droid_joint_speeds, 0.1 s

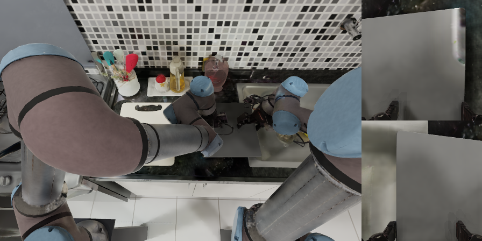R joints 71 -71 127 -141 -77 -20, 473 -290 26, 0 24 -97, -1 97 24, 88. L joints 38 -54 104 -150 -99 -53, 473 -124 25, 0 -24 -97, -1 97 -24, 88. Camera 72 1 806, 49 2 -87, 2 -100 -1

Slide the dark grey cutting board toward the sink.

[-0.05, 0.01, -0.01, 0.00, -0.01, -0.02, 0.00, -0.02, 0.04, -0.07, 0.03, 0.00, -0.03, 0.00]
